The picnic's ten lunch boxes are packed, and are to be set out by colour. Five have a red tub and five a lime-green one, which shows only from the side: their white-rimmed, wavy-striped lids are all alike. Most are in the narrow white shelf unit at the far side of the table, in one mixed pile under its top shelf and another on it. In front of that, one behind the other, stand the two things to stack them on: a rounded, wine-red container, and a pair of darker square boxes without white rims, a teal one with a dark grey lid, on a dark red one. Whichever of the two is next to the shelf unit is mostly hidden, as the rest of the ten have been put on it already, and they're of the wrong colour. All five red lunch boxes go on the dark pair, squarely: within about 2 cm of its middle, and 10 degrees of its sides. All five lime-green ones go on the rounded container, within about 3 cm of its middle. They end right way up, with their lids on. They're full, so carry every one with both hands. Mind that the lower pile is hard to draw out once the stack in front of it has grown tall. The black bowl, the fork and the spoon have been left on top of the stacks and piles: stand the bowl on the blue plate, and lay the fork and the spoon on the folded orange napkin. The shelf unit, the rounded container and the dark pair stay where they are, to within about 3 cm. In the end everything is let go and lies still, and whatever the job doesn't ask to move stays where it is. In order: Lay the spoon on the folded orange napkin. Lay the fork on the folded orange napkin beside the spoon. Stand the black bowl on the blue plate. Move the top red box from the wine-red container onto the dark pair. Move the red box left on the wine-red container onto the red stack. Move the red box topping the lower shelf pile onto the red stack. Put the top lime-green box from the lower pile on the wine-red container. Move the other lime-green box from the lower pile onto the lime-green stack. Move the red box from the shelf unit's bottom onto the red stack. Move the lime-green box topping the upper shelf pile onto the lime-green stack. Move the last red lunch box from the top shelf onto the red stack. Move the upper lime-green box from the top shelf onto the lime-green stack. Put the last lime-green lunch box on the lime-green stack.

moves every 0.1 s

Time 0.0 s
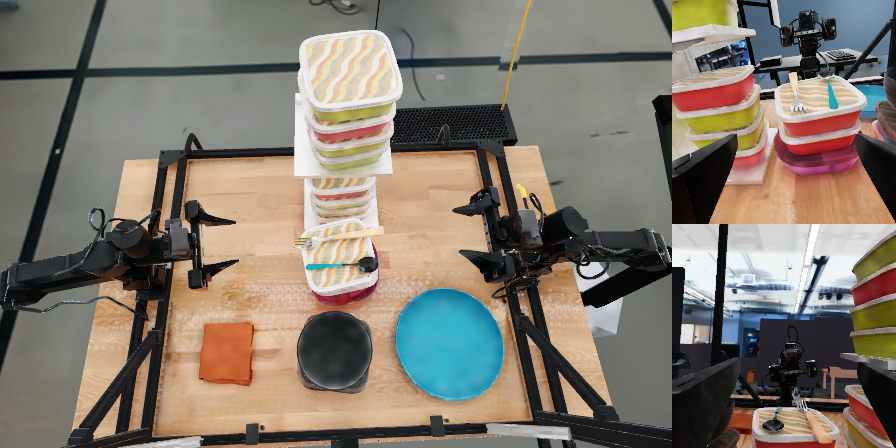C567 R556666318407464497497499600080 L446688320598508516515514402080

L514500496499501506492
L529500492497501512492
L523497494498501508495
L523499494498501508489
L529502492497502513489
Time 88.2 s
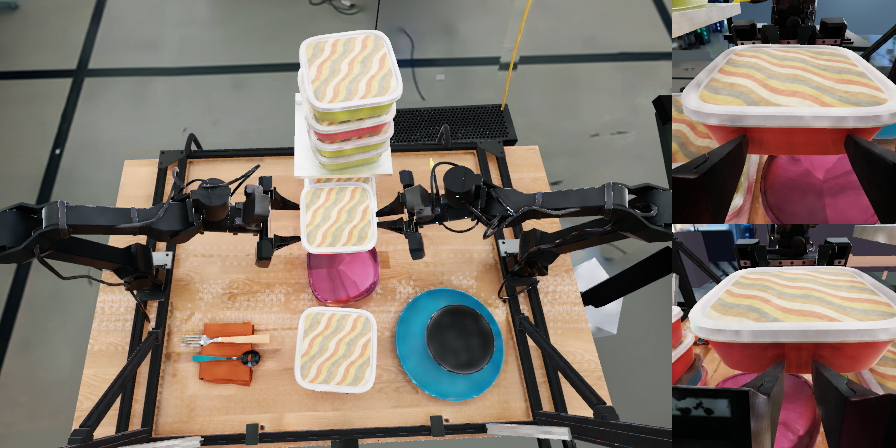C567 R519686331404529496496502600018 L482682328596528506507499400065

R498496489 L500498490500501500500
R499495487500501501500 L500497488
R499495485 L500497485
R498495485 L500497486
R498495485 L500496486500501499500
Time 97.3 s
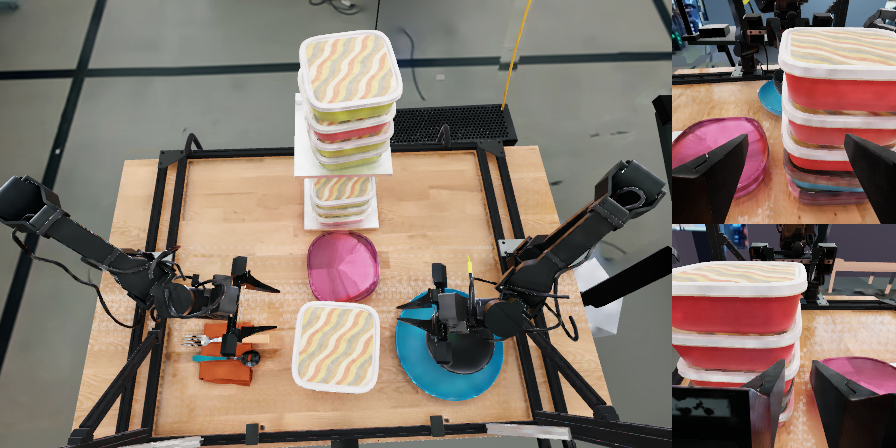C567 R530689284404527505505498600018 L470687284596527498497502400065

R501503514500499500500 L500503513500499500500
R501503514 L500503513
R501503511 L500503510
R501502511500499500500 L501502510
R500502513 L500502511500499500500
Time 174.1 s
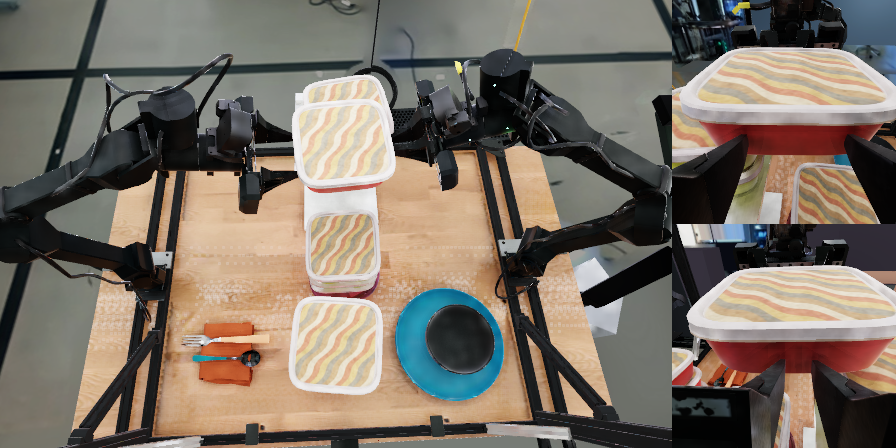C567 R521633342404527488488502599018 L484629336595527514515500401065

R498501486 L502503488
R497501485500501500500 L501503486499501501500
R497502484 L501502487
R497502485 L501502487500502501500
R498501485500501500500 L502503487
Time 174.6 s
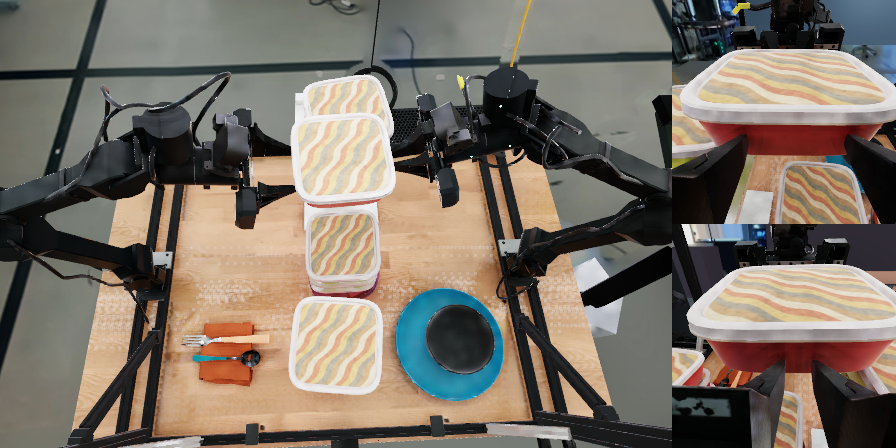C567 R520633335404527490490502599018 L483629329596527512513500401065

R497502485 L501502487
R498502487 L501503488
R498502487499501500500 L501504489499501500500
R497504486 L502505489
R497504484 L501505488500501500500
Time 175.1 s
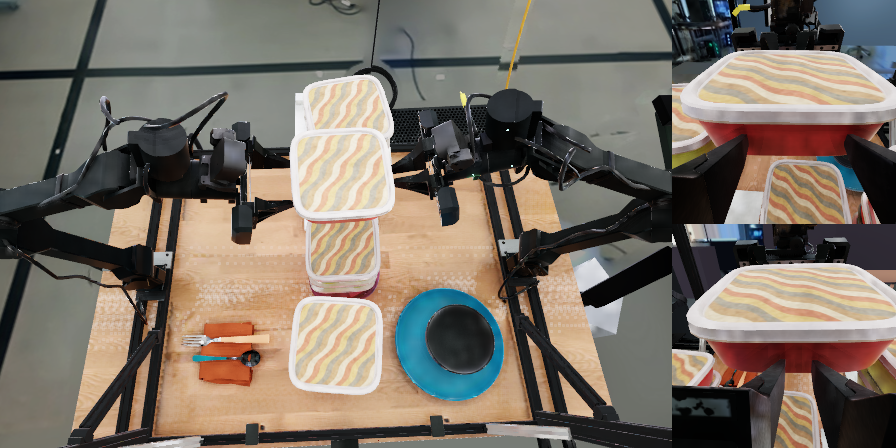C567 R520634328404527491492502600018 L483630322596526511511500401065

R498504485501501500500 L501505487
R498505485 L501505487500501501500
R498505485 L501505487
R497504485500501499500 L501506488500501501500
R498503488 L501506490
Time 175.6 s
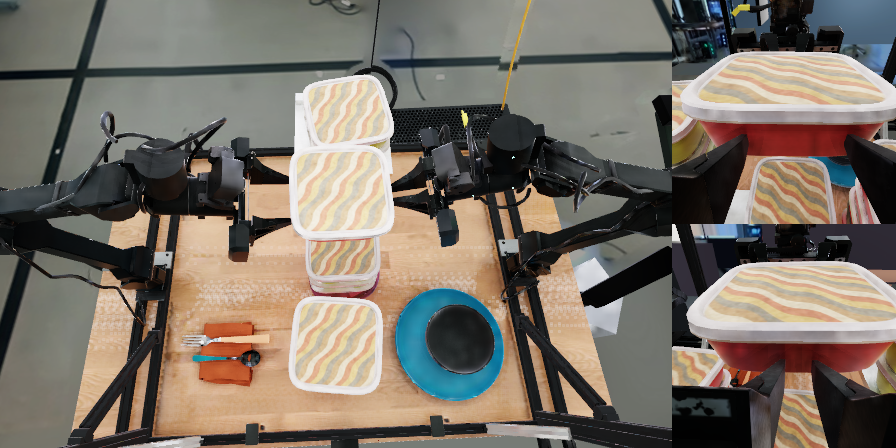C567 R520636320404528493493500600018 L482631316596526509509501400065

R498504487 L501506490500501500500
R498506487499501500500 L502507489
R498505485 L501509488499501501500
R498505485 L501508488
R498506486501501500500 L501507488500501500500
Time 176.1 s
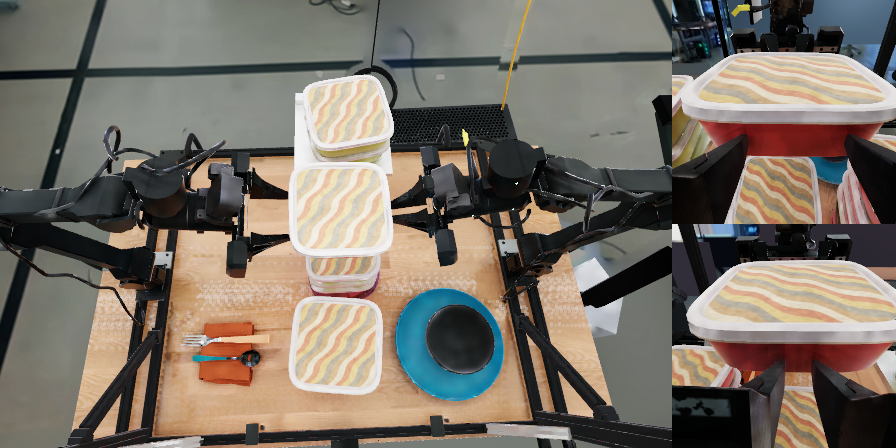C567 R519639314404528495495501600018 L482633310596526506507500400065

R498506486 L501507488
R498505486 L501508488500501501500
R498505488500501500500 L501507490
R498505488 L501507490
R498506487 L501507489500501500500
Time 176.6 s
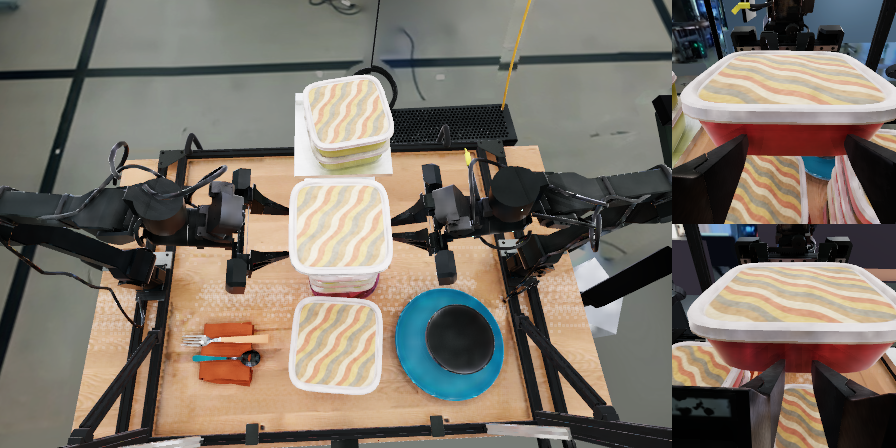C567 R519641307404528497497499600018 L482636304596526505505501400065

R498506485500501500500 L501508488
R498506486 L501508488
R498506486 L501509488500501501500
R497506487500501500500 L501508488
R498506486 L500507488
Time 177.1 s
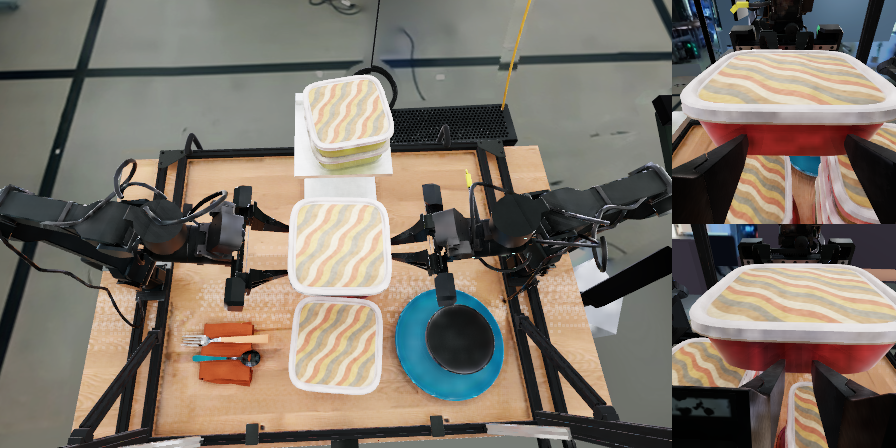C567 R519644300404528498498499600018 L482639297596526502502501400065

R498504488500501500500 L501507491
R498505488500501500500 L501506491500500500500
R498505487 L501507489
R498506486500502500500 L501507488500501501500
R498506486 L501508489
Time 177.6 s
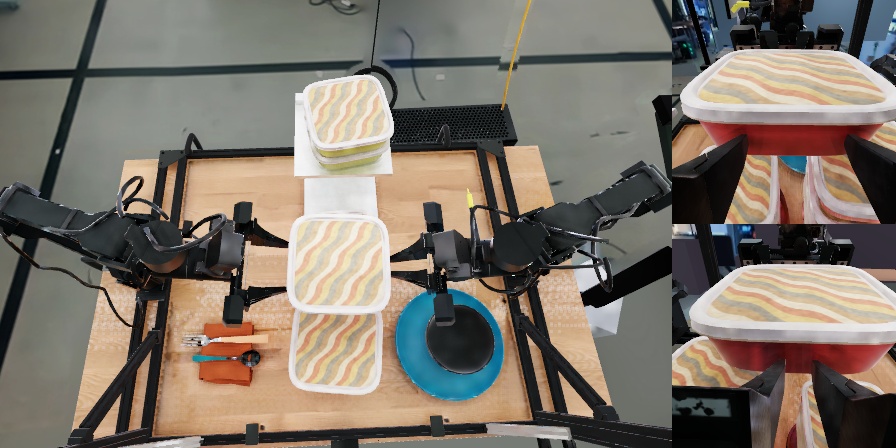C567 R519646293404528500500498600018 L482642292596527501501501400065

R498506486 L501508489
R498506487 L501508488500500500500
R498505486500501500500 L501507488
R498504488 L501506491500501500500
R497505489500502500500 L501507491
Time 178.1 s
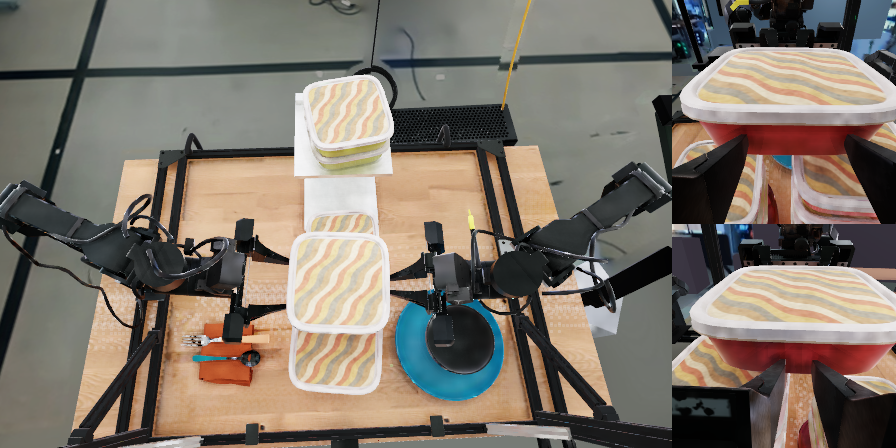C567 R519649287404528502501498600018 L482645286596527499499501400065

R497505489 L501507490
R497505486 L501508488
R498506486 L501507488500500501500
R498506486500501500500 L501507489500501501500
R498505488 L501507490
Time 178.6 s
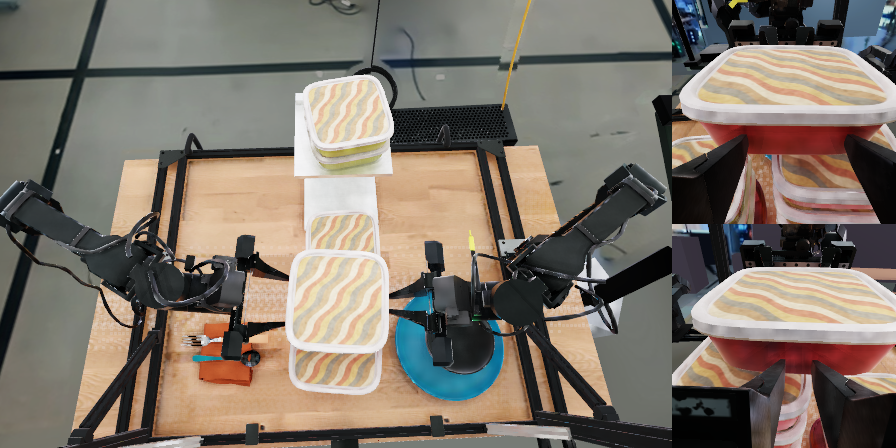C567 R519652280404528503502497600018 L481648279596528497496502400065

R497505487500502501500 L502507489
R497503489 L501506491500500500500
R497503490 L502506491
R497504491500502500500 L502507491
R498504489 L501506492500500500500
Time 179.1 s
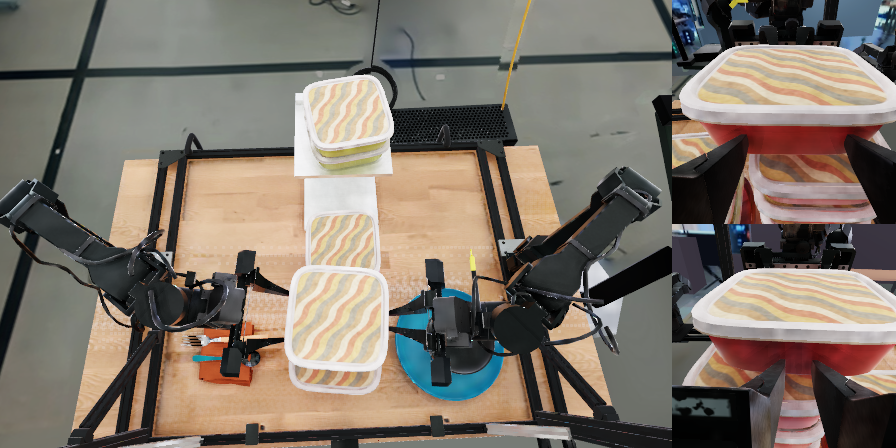C567 R519654273404527505504497600018 L481651274596527496495502400065

R498504491 L501507493
R498503492 L502506493
R497503493 L502505493
R497503494499501500500 L501505495500500500500
R498503494 L501504496
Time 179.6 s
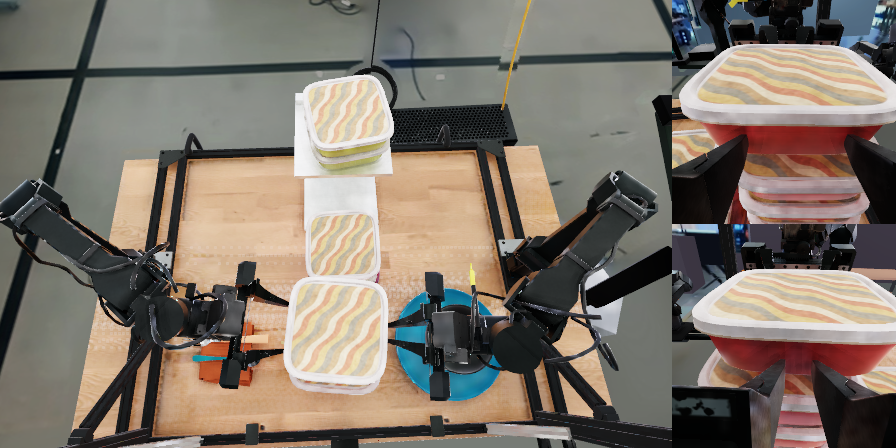C567 R519656269404527506505497600018 L481653270596527495494502400065

R498502495 L502504496
R498501496500501501500 L502503497
R498502497 L502502497
R498501497 L502502498
R498502498 L502503499
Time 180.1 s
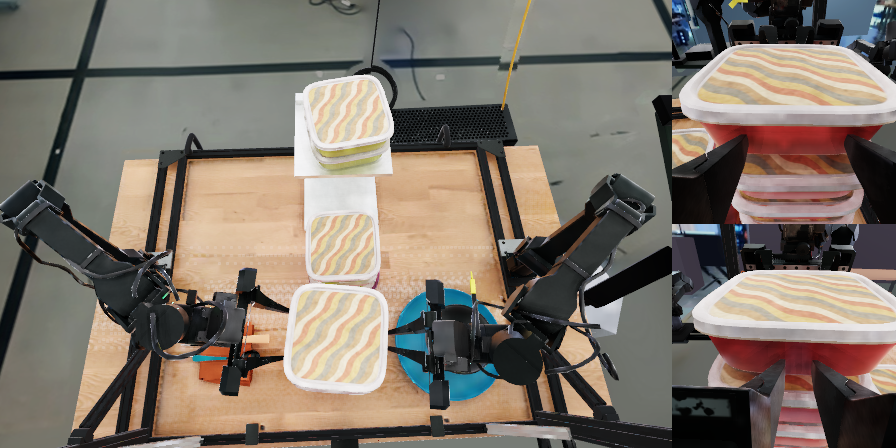C567 R519657267404526506505497600018 L481654268596527494493502400065

R498503500 L502504500
R498504500 L502505500
R498505499 L502505500500500500500
R498504500 L502505500
R499504500 L502505501
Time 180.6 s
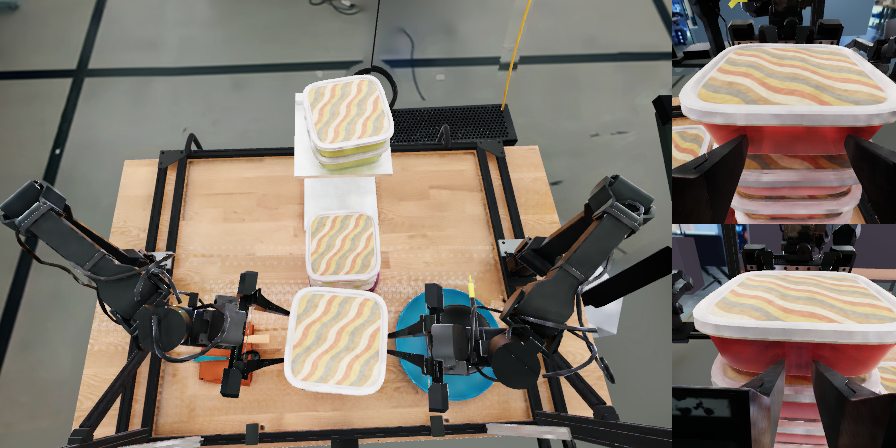C567 R519659266404526506505497600018 L481657267596527493493502400065

R498505500500502500500 L501505500
R498504499 L502504500
R498504500 L502505501
R499502501 L502503501
R499501501 L502502502
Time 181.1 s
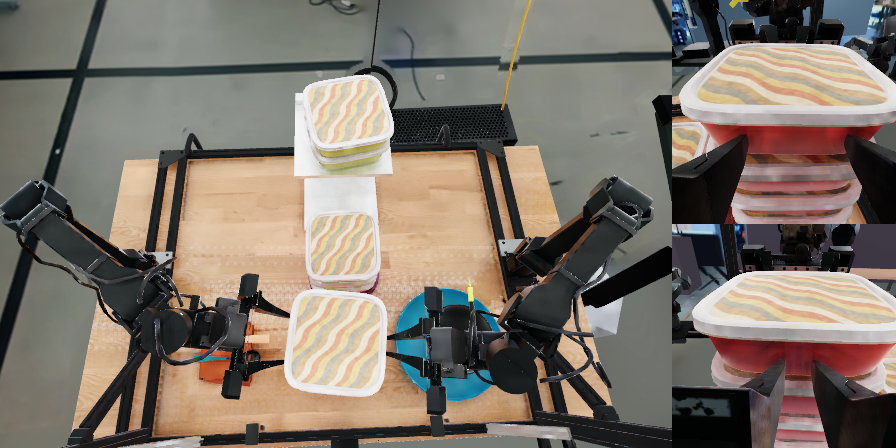C567 R518661265404526507507497600018 L481658266596527493492502400065

hold
R499500501 L502501501
L502500502
L501500502
R498500502 L502500502
R498499502 L502499501
L501500502
L502499502
R501501501 L500501502
R503502500 L497502502
R514493498 L487494503
R524483497 L477483503
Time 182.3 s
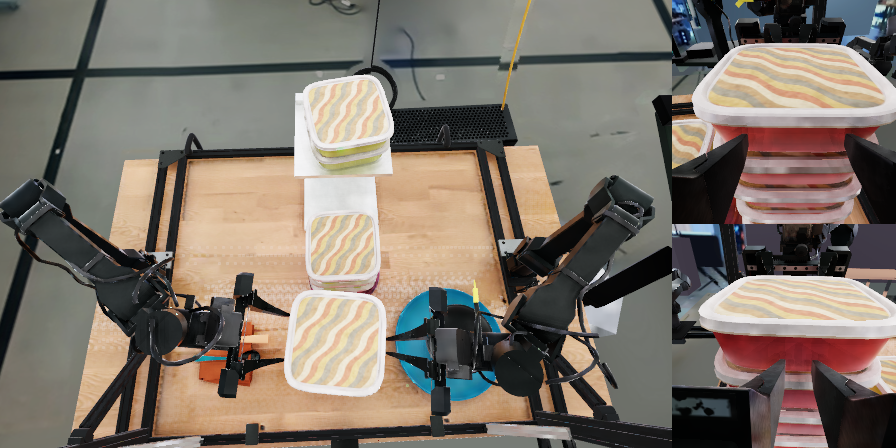C567 R522660265404526508507497600018 L478657267596527495494503400065

R525480503 L476480507
R521484508500499500500 L480483511
R512491513 L490489514500499500500
R506497514 L496494513
R503499515500499499500 L500498512
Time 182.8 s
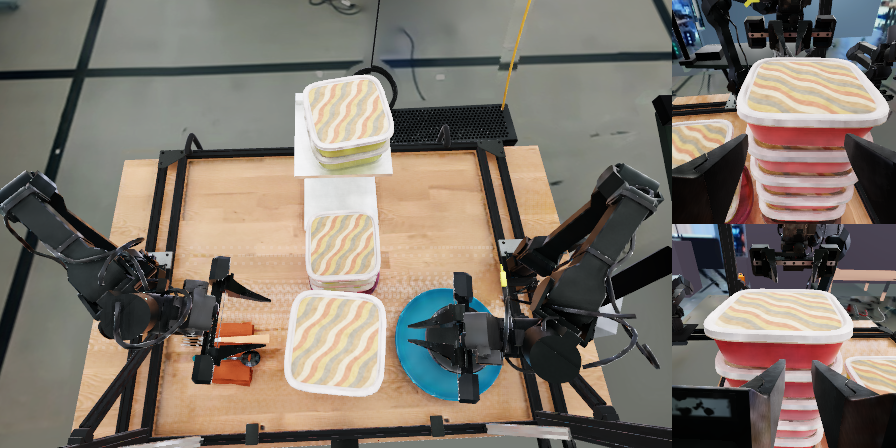C567 R529654270404526507507498600018 L471651272596527496495502400065

R503499514500498499500 L500498513500499500500
R503499515 L500498512
R503500513 L499499511
R502500513501499500500 L500499512500499500500
R501499514 L501499512
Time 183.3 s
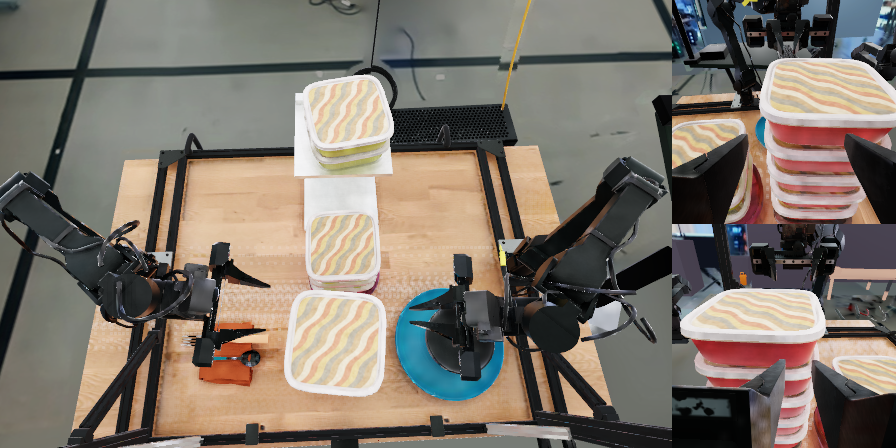C567 R529653277404526506505498600018 L471650278596527497496502400065

R501500515500498500500 L501499513500498500500
R502499514 L501500512
R502500515 L500499512
R502500514 L500499512
R502501515501499500500 L501500513500499500500
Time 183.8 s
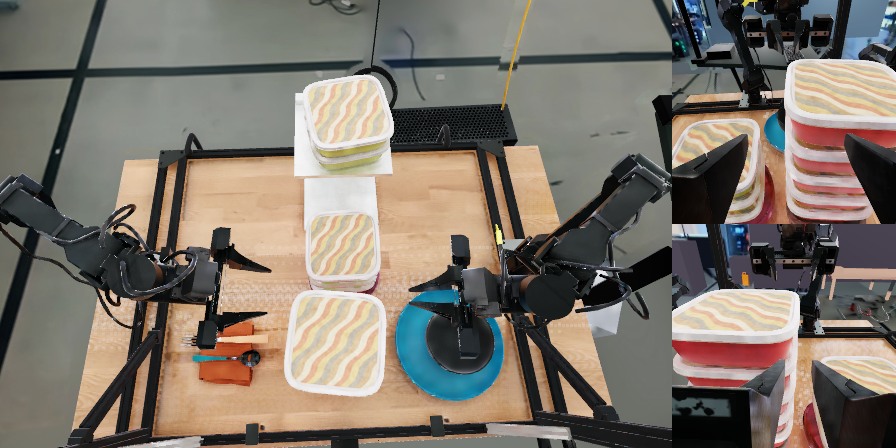C567 R530653284404526504504498600018 L471650285596527499498502400065

R501500513 L501500511
R501500512 L501499510
R502499513500498500500 L501500511500499500500
R502501514 L501500512
R502500514 L501499513
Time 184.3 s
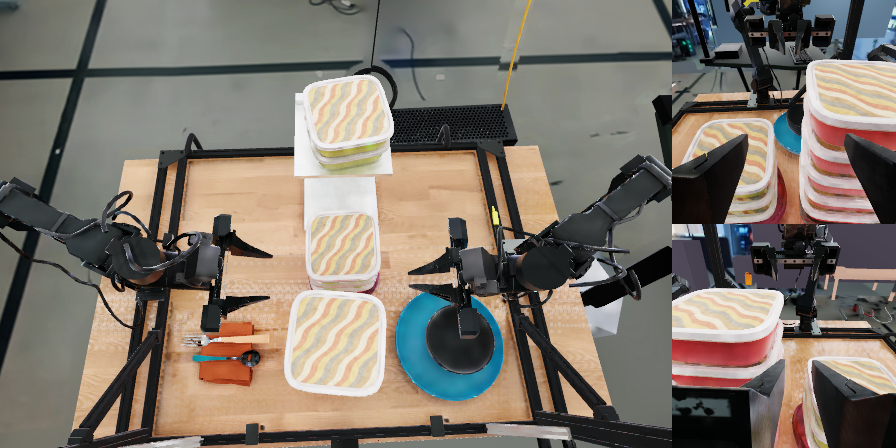C567 R530652291404527502501498600018 L472650291596527501500501400065

R502500514 L501500513500499501500
R501500515500499500500 L500499512
R501501515 L501499513
R501501512 L501499511500499499500
R502500512500498500500 L501499510
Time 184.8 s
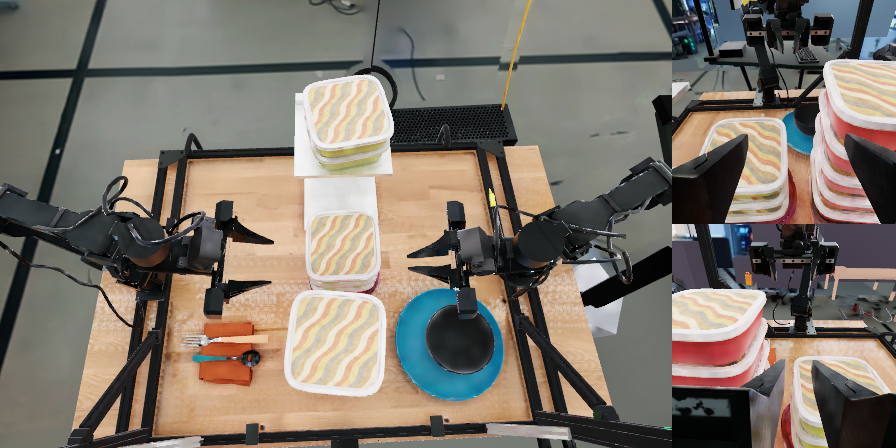C567 R530652299404527501501499600018 L472650297596527502502501400065

R502500514 L501499511500498500500
R502500515 L501499513
R501500514 L500499512
R501501514501499500500 L500498513
R502500514500498500500 L501499512500499500500
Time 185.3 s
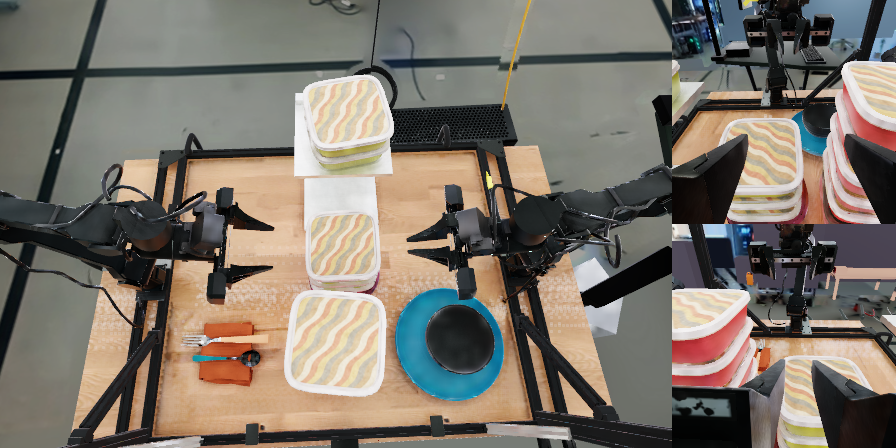C567 R530652306404527499499499600018 L472649303596528504503501400065

R502500514 L501499512
R502500512 L501499510
R502500512501499499500 L501499511
R502500513501498499500 L501499511500499500500
R502499514 L501498513
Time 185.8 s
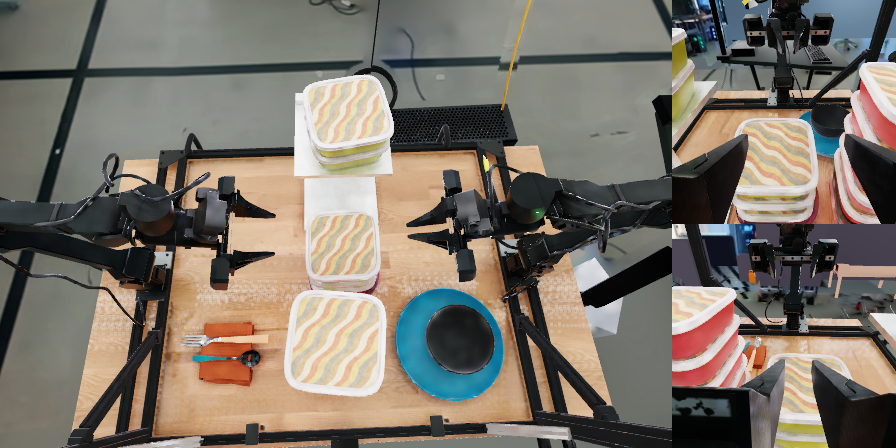C567 R531652313404528497497500600018 L472649309596528505505501400065

R501500515 L501498512
R501500515500499500500 L501499512
R501500514 L501499512500499500500
R502499514500498500500 L501499513
R502500511 L501499511
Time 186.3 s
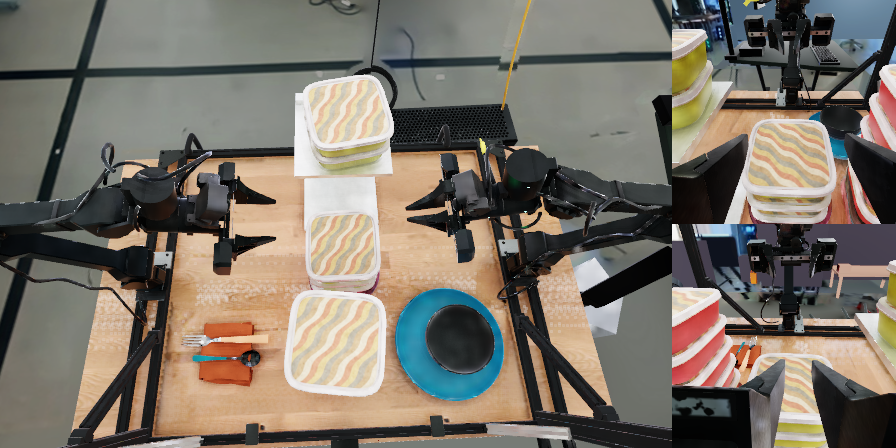C567 R531652321404528495496501600018 L472649316596528507507500400065

R502499512 L501499510
R502499513500498501500 L501498511500499500500
R501499515 L502498512
R501500513 L501499513500498500500
R501500514 L501499513
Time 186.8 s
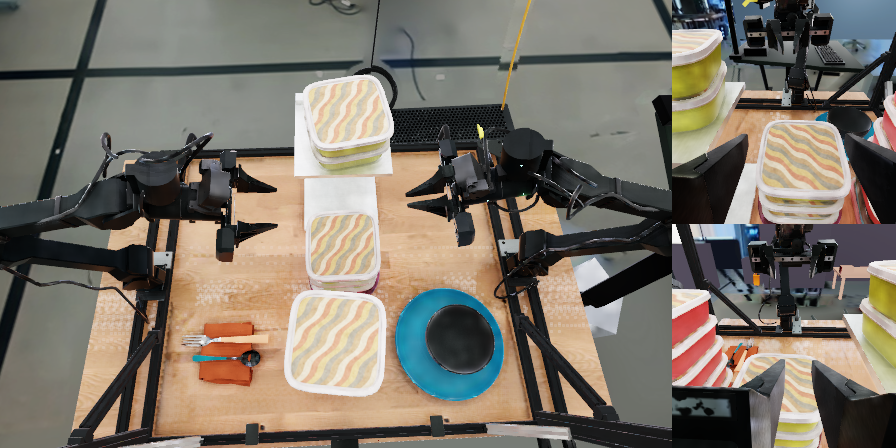C567 R532651328404527494494502600018 L473648322596528509509500400065

R501499515500499500500 L501499513
R501500514 L502499513
R501500512 L501499510500499500500
R501500512500499500500 L501498511
R501499513 L502499511
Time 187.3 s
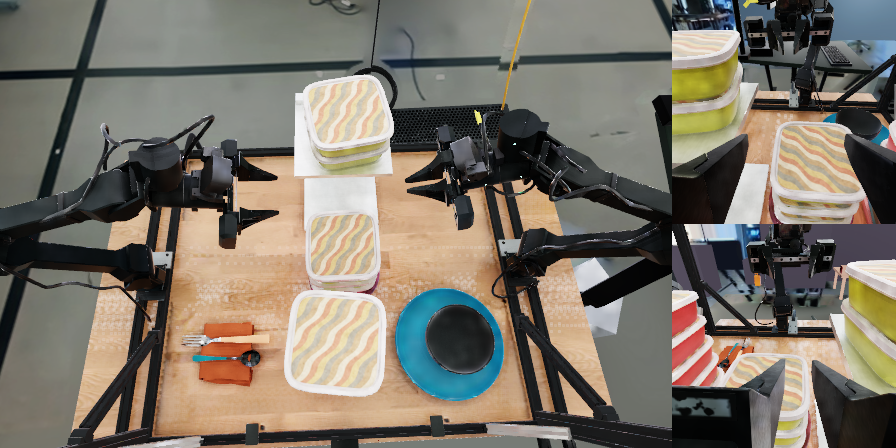C567 R532651334404526492493503600018 L473648327596528510510499401065

R502499514501498500500 L502500513
R501500514 L501499512500499500500
R501500514 L501499513
R501499514500499500500 L501498512
R502499515 L501499513500499500500
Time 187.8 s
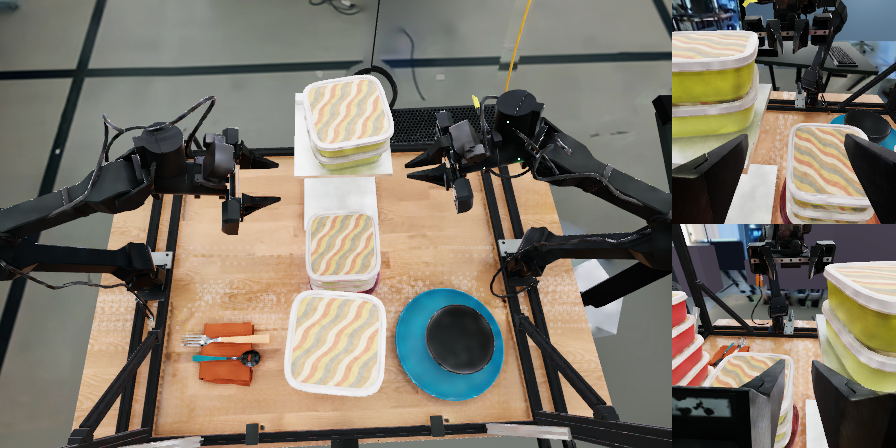C567 R532651341404526491491503600018 L473648334595528511512499401065

R501500512500498500500 L501499511
R501500512 L501498510
R501499513 L502499511500499500500
R501499514 L502499513
R501500515500499500500 L501499513
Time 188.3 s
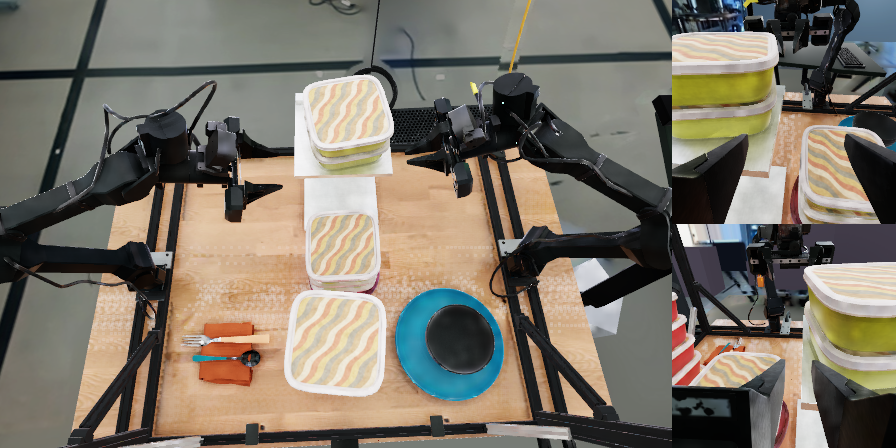C567 R533650349404526489490503599018 L473647340595528513514499401065

R501500514 L501499513500499500500
R501499514500498500500 L502499513
R501500514 L502498513
R501499512 L501499511500499500500
R501500512 L501500510
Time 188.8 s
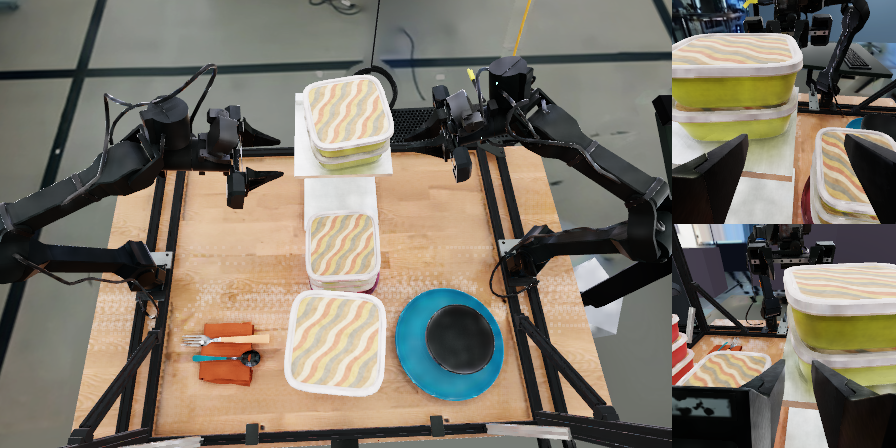C567 R533650356404525487488504599018 L474647346595528514515498401065

R501500514500499500500 L501499512
R501499515 L501499514500499500500
R501499514500498500500 L502499513
R502500514 L502499511500499500500
R502500513 L501499511
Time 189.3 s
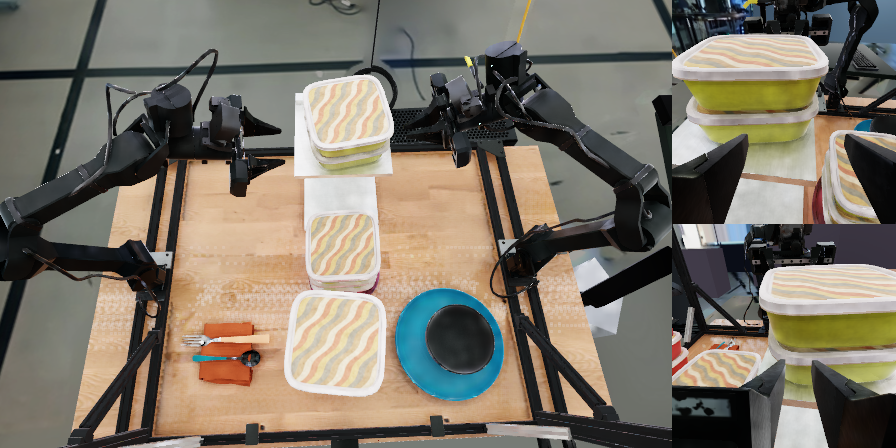C567 R533650364404525485486504599018 L474647353595528516517498401065

R501500511 L501498510
R501500510500499500500 L501499509500499500500
R501500509 L501499508
R500500505 L501499504
R500500505 L501499505
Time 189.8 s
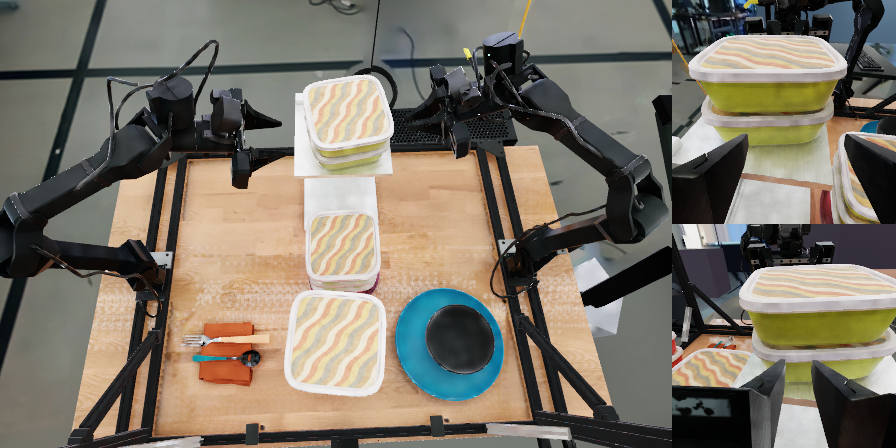C567 R534650368404525485485504599018 L474646356595528517518498402065

R500499505 L501499505
R501500507500499500500 L501499506
R501500506 L501499505500499500500
R500499505 L500499505
R500499504 L501500504
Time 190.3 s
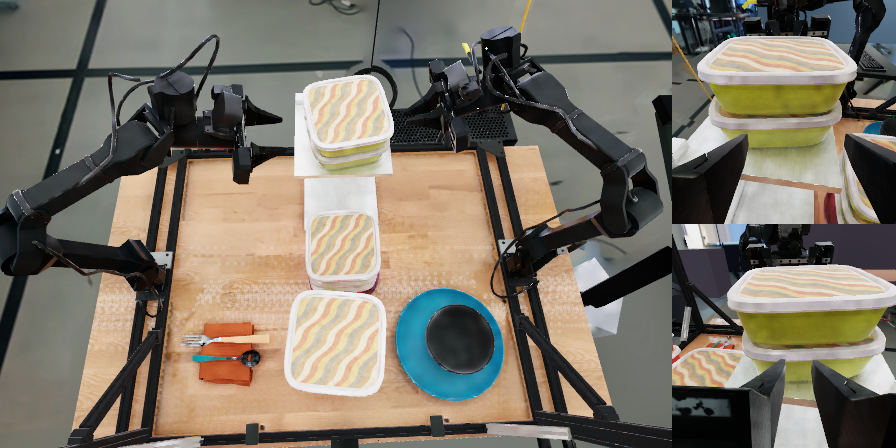C567 R534650371404525484484504599018 L474646359595528517518498402065

R501500504 L501499505
R501500504 L501499504
R500500504 L500499504
R500500505 L500500504
R500500504500499500500 L501499504
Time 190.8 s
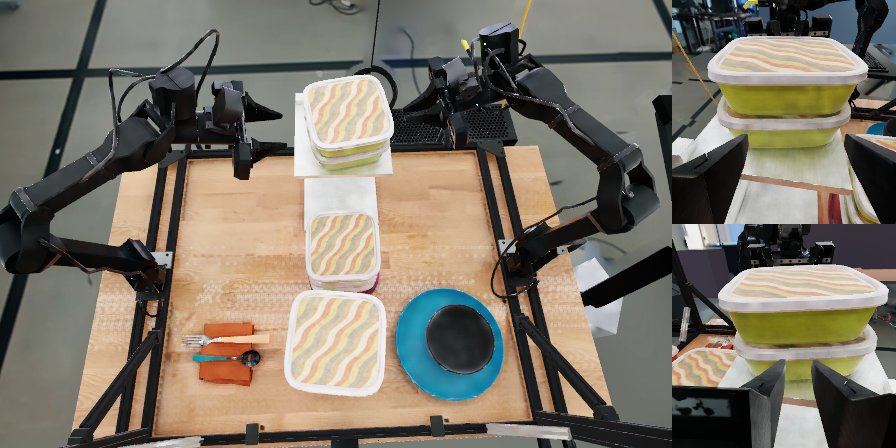C567 R533650373405525484484504599018 L474646361594528517519498402065

R501499505 L501499504
R501499504 L501500504500499500500
R501500504 L500499504
R500500504 L501500504
R500499502 L501499503
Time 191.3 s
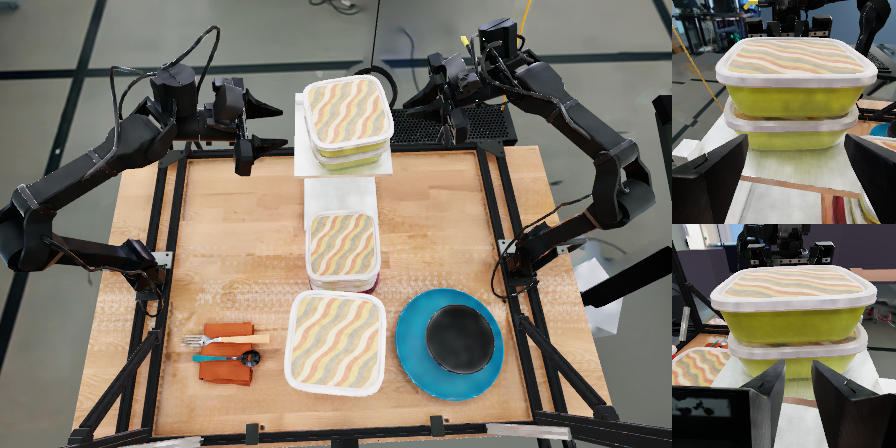C567 R534649375405525483484504599018 L474646363594528518520498402065

hold
hold
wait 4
R494500499 L506500501
R489501498500499500500 L512500501
R486500497 L514501500
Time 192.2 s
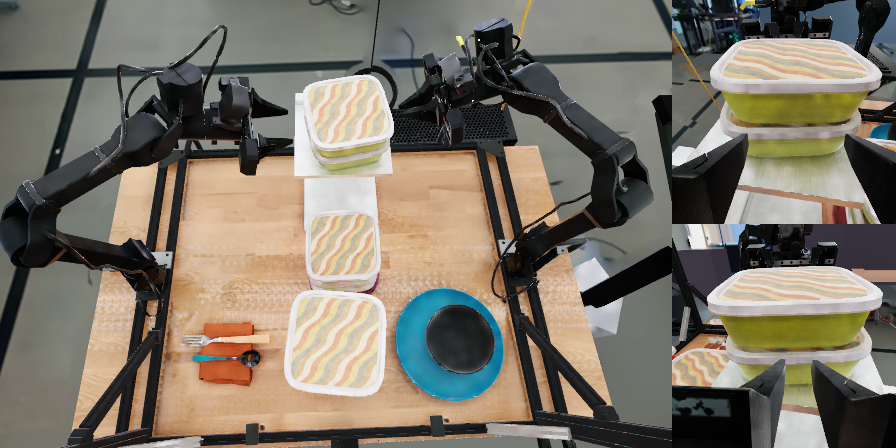C567 R531650375405525482483504598018 L477646363594528518519499402065

R488500497 L513500500
R493499498 L508500501
R493500499 L508499500500499500500
R492501499 L509500501
R491500498 L510500500
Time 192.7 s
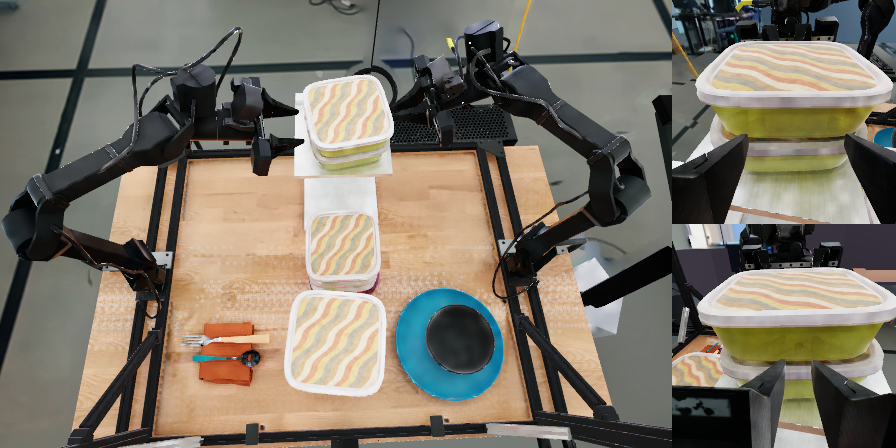C567 R526650373405525482482504598018 L482646363594528519520499402065

R493500498 L508500501
R493500499 L507500501
R493500499500499500500 L507500500
R494500499 L507501500
R497499499 L504500500
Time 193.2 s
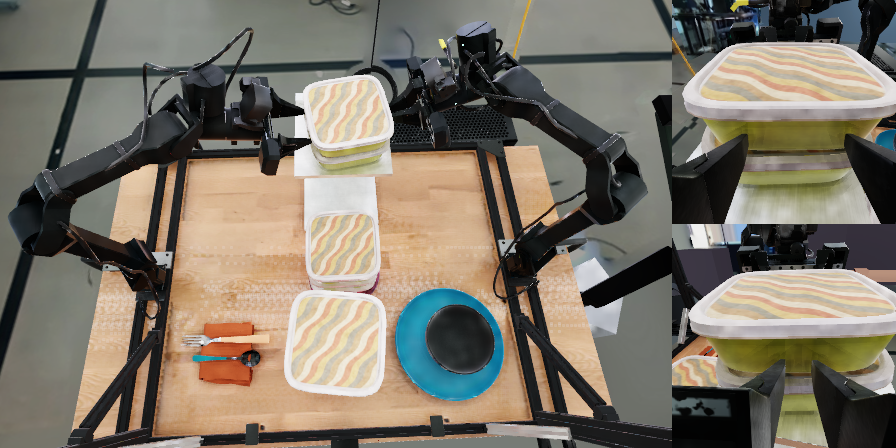C567 R523650373405525481482504598018 L486646364594528519520499402065

R497500498 L503500500
R496501498 L503501500
R497501498 L503502501
R499494499 L502494500
R499485498 L502486500
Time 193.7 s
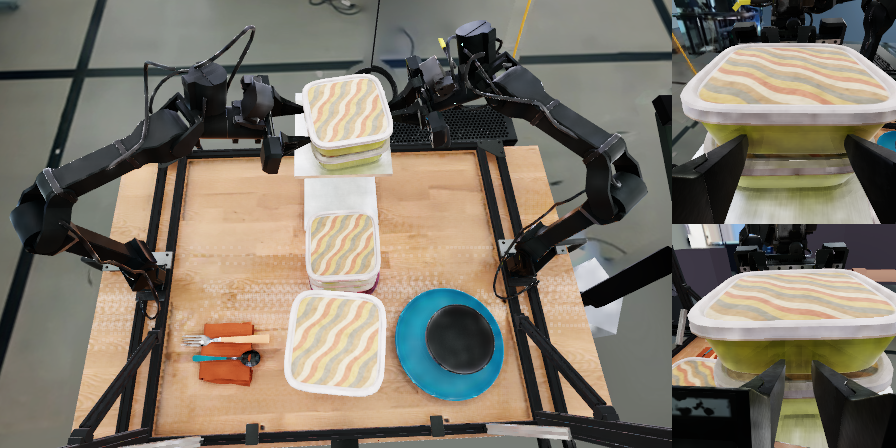C567 R523648373405525482483504598018 L486645364594528520521499402065

R498488498 L502489499
R498496498 L502497499
R498501498
R499500498
R499499498
R498501498 L502501499
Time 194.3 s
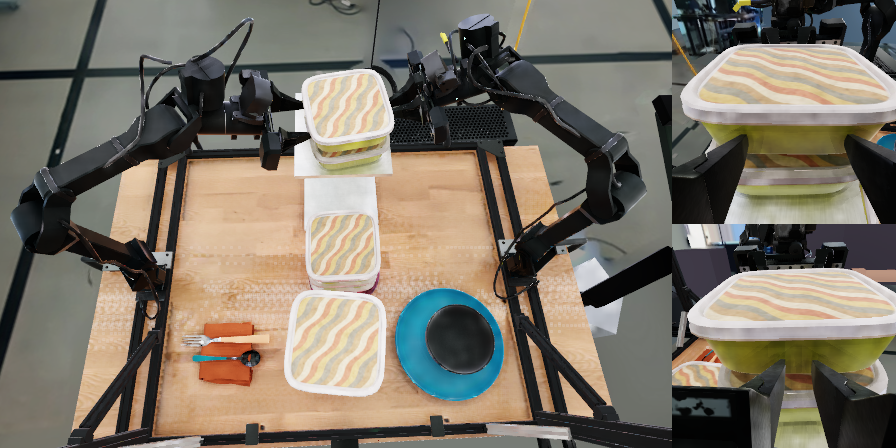C567 R523646373405525482483504598018 L486643364594528520521499402065

R498500498 L501500499
R498500498
R499499498 L502501499
R498499498 L502501499
R498500492 L501501494
R498500486500500500500 L501501489
R498499483 L501501486500501500500
R498499483500501500500 L501502486500502499500
R498499484 L501503488
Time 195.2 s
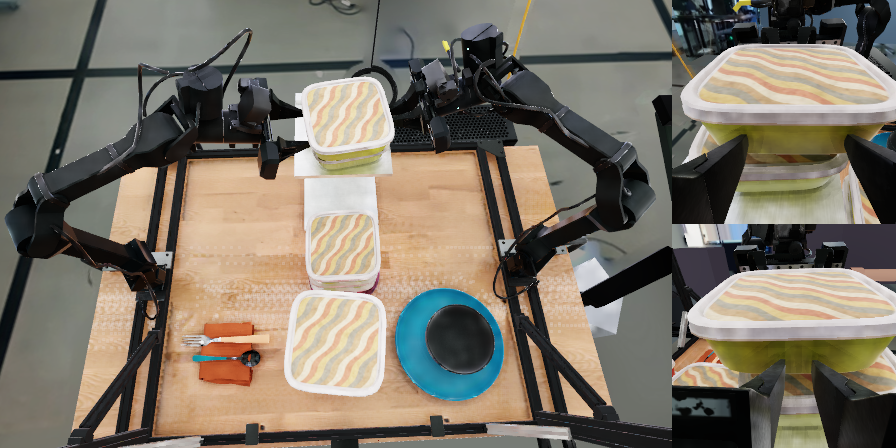C567 R523646367405526484484504599018 L486643359594528518519499402065

R498500484500501500500 L501503487
R498500483 L501502486499502501500
R498499483500501500500 L500501486
R498499483 L500502487500502500500
R497499483 L501503486
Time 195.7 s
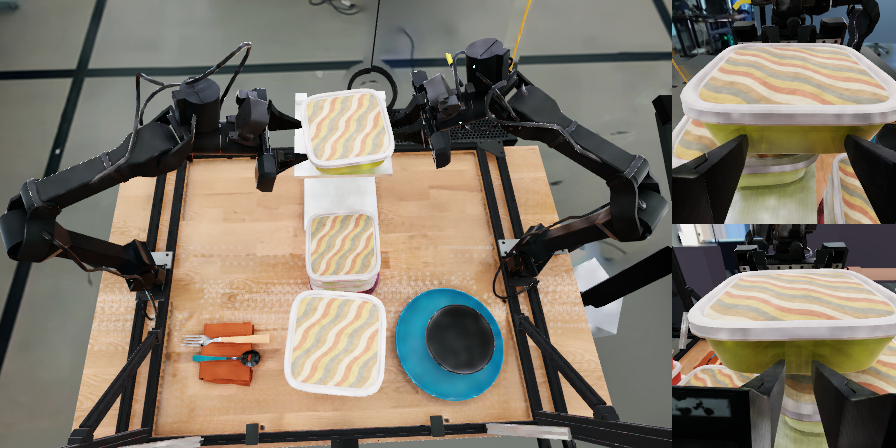C567 R523646360405526486487503599018 L486643352595528516517499401065

R498499484500501500500 L501502486500502500500
R498499484 L501501486
R498500488 L501503491
R498500489499501500500 L501502491
R498500486 L501503489500502500500
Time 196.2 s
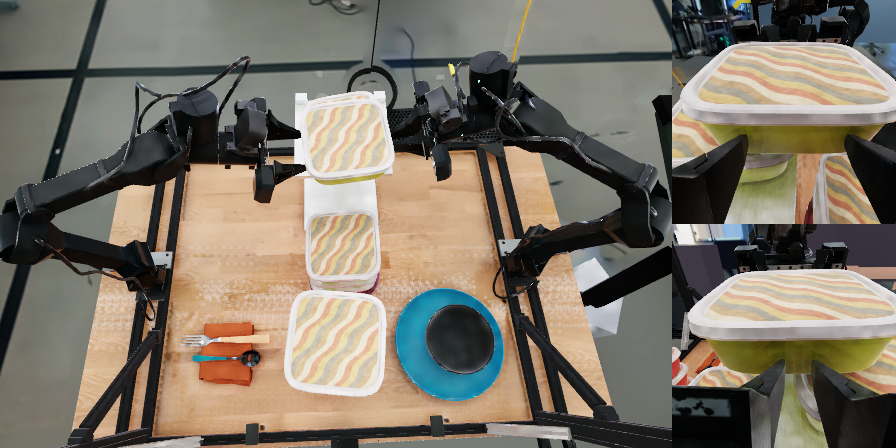C567 R523645353404527488489503599018 L486643347595527514515499401065

R498500483 L501503486
R498499483500501501500 L501503487
R498499484 L501502486499502501500
R498500484 L501502487
R498499484500501500500 L501503487
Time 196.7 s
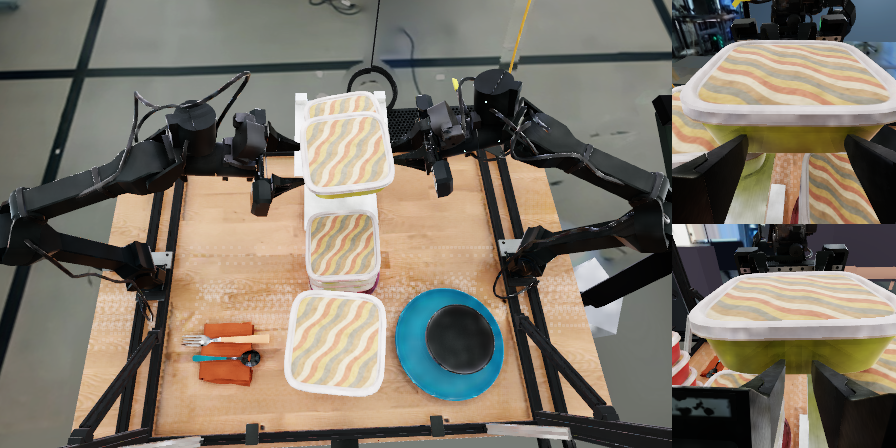C567 R523645346404527490491503600018 L485643340595528512513499401065

R498499489 L501502491500501500500
R498500489 L502502491
R498501487 L501503489500502500500
R497500484500501500500 L501502487
R497500484 L501502487
